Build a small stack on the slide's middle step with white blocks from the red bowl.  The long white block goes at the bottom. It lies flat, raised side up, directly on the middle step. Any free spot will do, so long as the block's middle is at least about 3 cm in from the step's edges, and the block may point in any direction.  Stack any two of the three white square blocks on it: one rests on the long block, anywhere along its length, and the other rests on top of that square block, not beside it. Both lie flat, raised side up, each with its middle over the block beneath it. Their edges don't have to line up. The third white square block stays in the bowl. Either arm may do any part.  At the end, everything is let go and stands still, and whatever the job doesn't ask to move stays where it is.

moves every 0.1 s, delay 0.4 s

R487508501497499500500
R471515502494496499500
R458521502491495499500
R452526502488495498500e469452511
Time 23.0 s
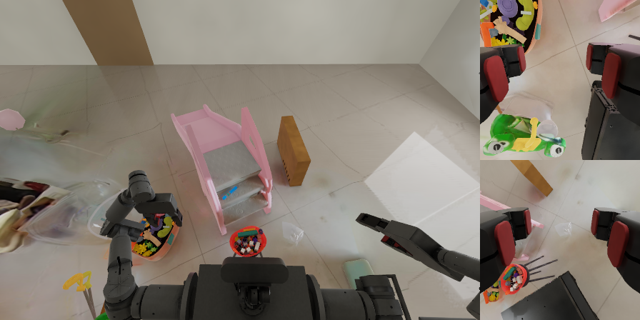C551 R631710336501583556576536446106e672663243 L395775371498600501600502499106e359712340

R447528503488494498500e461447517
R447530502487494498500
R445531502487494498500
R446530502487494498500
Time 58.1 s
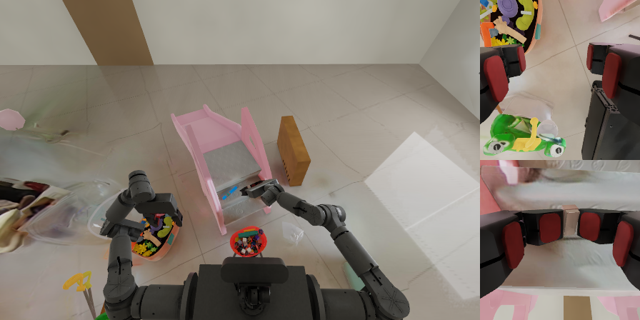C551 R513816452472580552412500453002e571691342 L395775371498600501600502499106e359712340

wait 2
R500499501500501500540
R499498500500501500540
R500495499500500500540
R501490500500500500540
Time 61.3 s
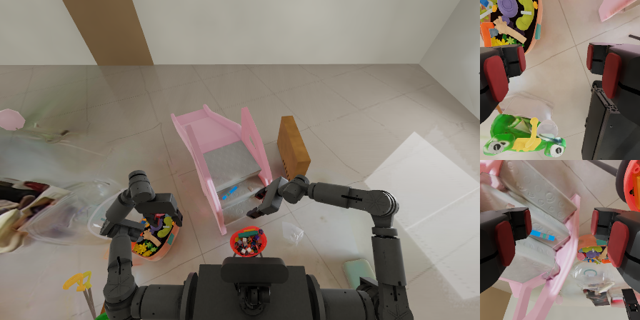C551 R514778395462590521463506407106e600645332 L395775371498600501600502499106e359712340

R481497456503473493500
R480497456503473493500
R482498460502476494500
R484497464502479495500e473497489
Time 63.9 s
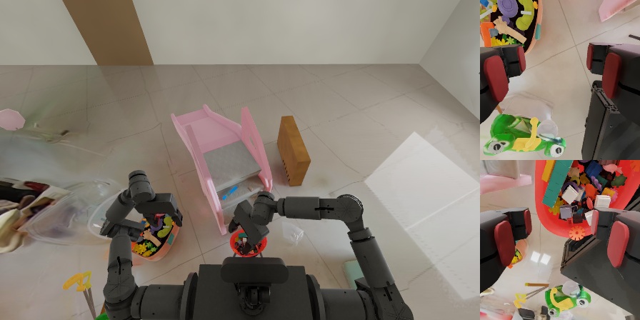C551 R493782351476597498555512418106e577648329 L395775371498600501600502499106e359712340

R503500502
R505501504
R507501505
R509500507
R509500508
R508501507
R507501506
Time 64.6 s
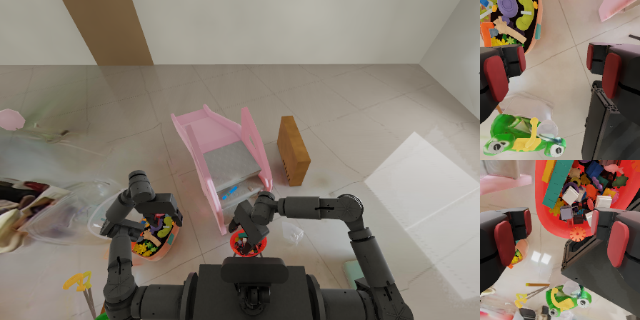C551 R493783351476597498555512417106e578648329 L395775371498600501600502499106e359712340

R506500505
R504500503
Re498497497
R500495500e498495495
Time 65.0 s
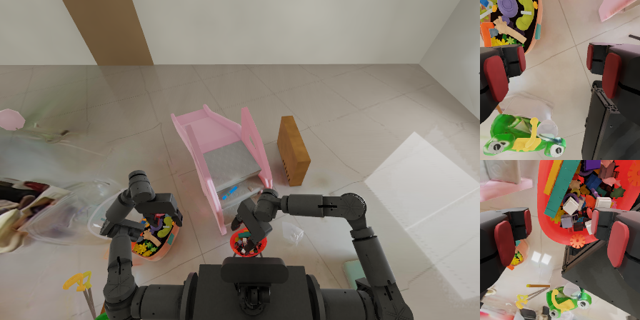C551 R496783354476597498555512417106e581648330 L395775371498600501600502499106e359712340

R500490500
R501486499
R502484499
R508489491495500504500
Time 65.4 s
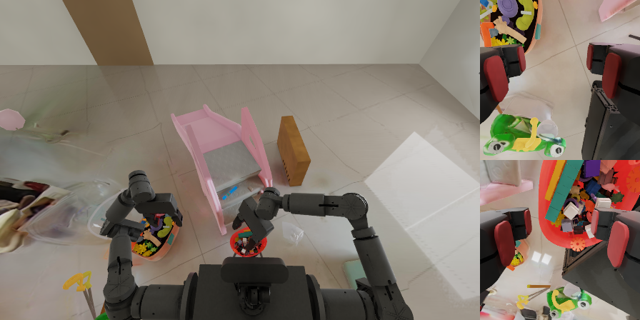C551 R498783355476597498555512417106e582648330 L395775371498600501600502499106e359712340

R514494484489500507500
R517495483487501508500
R519498481487500507500e536510513
R515499483489500507500e527508508
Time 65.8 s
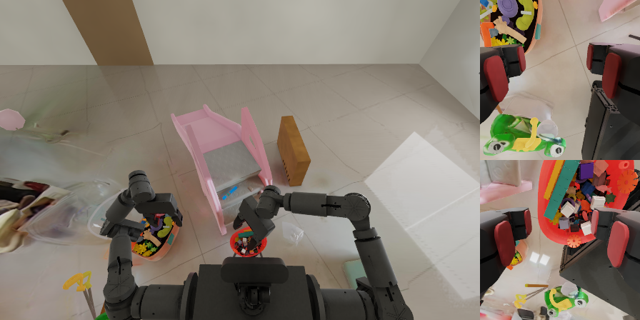C551 R499778354476597497556511418106e584646330 L395775371498600501600502499106e359712340

R511500487491501506500
R506505493495501503500
R502509498
R500507500
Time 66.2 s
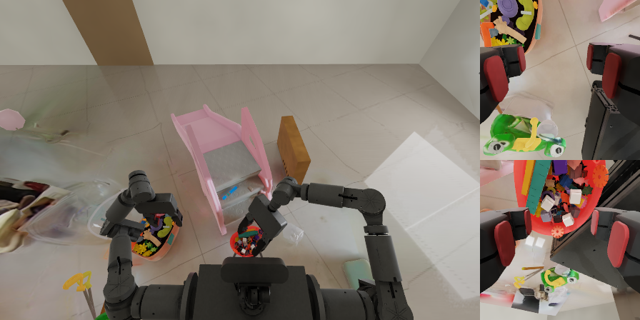C551 R506776346465592480555503417106e599650336 L395775371498600501600502499106e359712340

R500504500
Re496497498
Re496496497
hold
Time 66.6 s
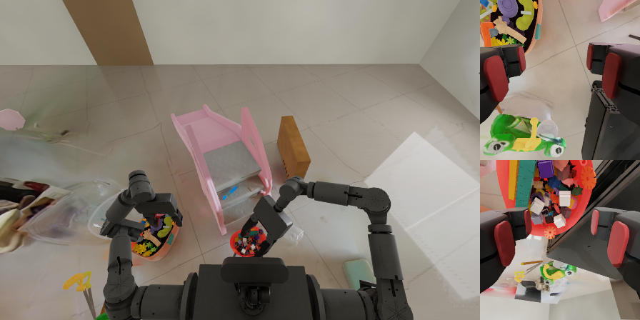C551 R509778344461589475554500416106e605653338 L395775371498600501600502499106e359712340

hold
hold
hold
hold
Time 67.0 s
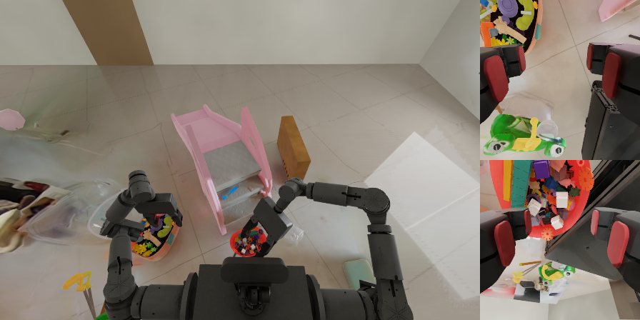C551 R509780343462589474555499416106e604652337 L395775371498600501600502499106e359712340

R499502500500500500460
R498504500500500500460
R499506500500500500484
R500507500500500500482
R500508500500500500494
R500508500500500500505
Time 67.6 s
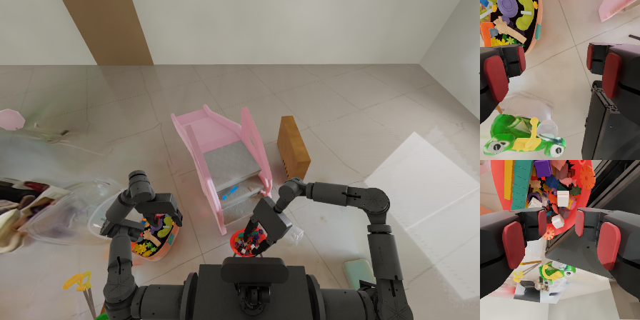C551 R509780343461589474555500416062e603653338 L395775371498600501600502499106e359712340

R500509500500500500505
R500509500
R500505500
R500505500500500500508
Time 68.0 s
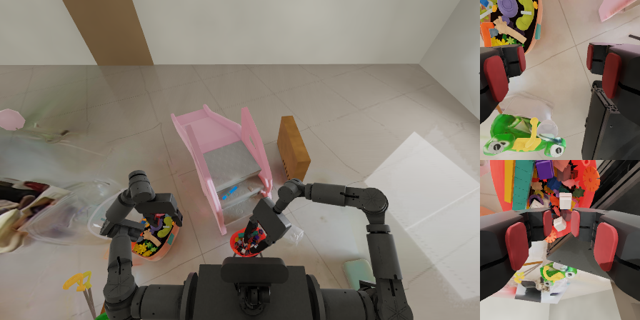C551 R508783344461589475554500416045e603654338 L395775371498600501600502499106e359712340

R500508500
R500508500
R500506500500499500511
R500503500
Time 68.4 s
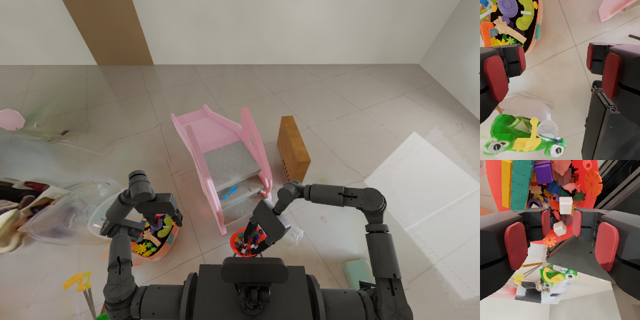C551 R508785344461589475554500416048e603655339 L395775371498600501600502499106e359712340

R500502500
R500501500500500500507
hold
hold
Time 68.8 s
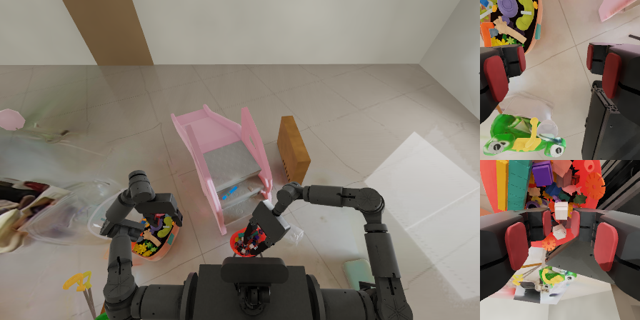C551 R508788343461588474555500416039e602657340 L395775371498600501600502499106e359712340

R500500500500500500506
R500500500500500500507
hold
hold
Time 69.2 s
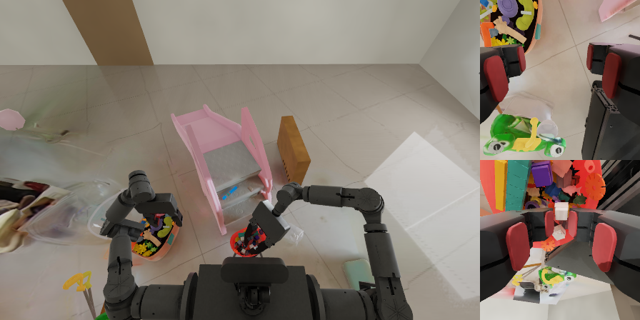C551 R508789343461589474555500416038e602657340 L395775371498600501600502499106e359712340

R500500500500500500508
hold
hold
R500500500500500500511
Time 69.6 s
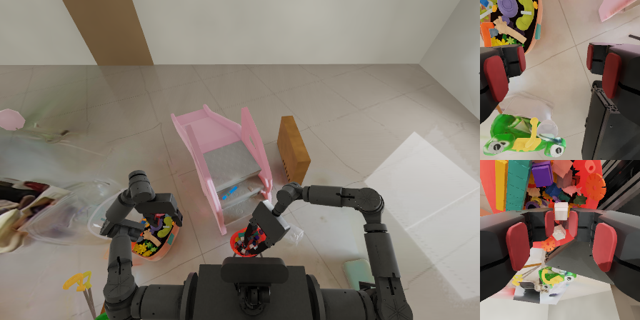C551 R508789343461589474555500416041e602657340 L395775371498600501600502499106e359712340

hold
hold
R500500500500500500508
hold
